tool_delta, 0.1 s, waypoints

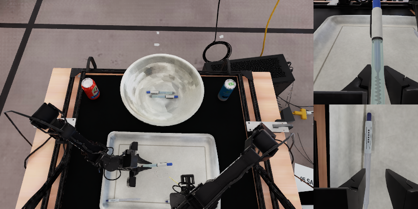R 111 977 29, -21 98 2, -4 -3 100, 22. L -32 950 160, 94 34 -2, -2 0 -100, 13. Camera 1024, 0 90 43, 100 0 0

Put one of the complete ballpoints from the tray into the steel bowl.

R493490508501501500501 L498501500501500500487
